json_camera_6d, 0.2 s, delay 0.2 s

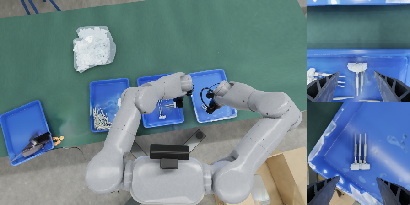R 339 35 1245, 0 33 95, 69 -69 24, 52. L 130 -5 1280, 0 33 94, 15 93 -33, 52. Camera 1268, 0 -33 -94
{"right": {"position": [0.339, 0.035, 1.245], "rotation": [-0.728, -0.647, 0.225, 0.686, -0.688, 0.237], "gripper": 0.052}, "left": {"position": [0.130, -0.005, 1.280], "rotation": [0.989, -0.143, 0.049, 0.151, 0.933, -0.327], "gripper": 0.052}}

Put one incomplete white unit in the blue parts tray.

{"right": {"position": [0.340, 0.034, 1.242], "rotation": [-0.726, -0.651, 0.223, 0.688, -0.686, 0.237], "gripper": 0.052}, "left": {"position": [0.130, -0.004, 1.282], "rotation": [0.989, -0.140, 0.052, 0.150, 0.933, -0.326], "gripper": 0.053}}
